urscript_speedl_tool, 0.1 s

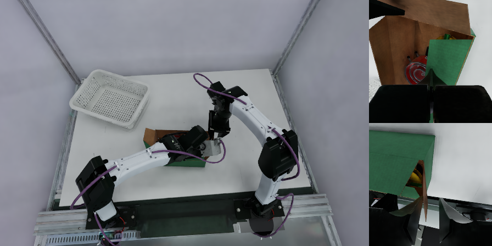R 129 822 378, -15 99 -3, 99 14 -6, 32. L 30 846 332, 40 84 37, 13 35 -93, 0. Camera 959, 0 88 48, 100 0 0

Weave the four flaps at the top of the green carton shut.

speedl(in_tool([-0.001, 0.001, -0.018, 0.04, 0.00, 0.00]), a=5) # right
rq_move(165) # right
speedl(in_tool([0.000, 0.000, 0.000, 0.00, 0.00, 0.00]), a=5) # left
rq_move(255) # left
